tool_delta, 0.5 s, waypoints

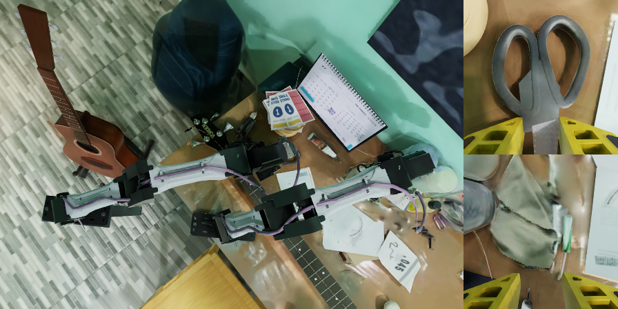R 393 928 74, 24 97 -4, -57 10 -82, 32. L 128 1022 156, 48 86 18, 43 -5 -90, 25. Camera 1044, 0 99 17, 100 0 0

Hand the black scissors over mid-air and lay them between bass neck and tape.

R487523515486493498501 L500499509500501500475
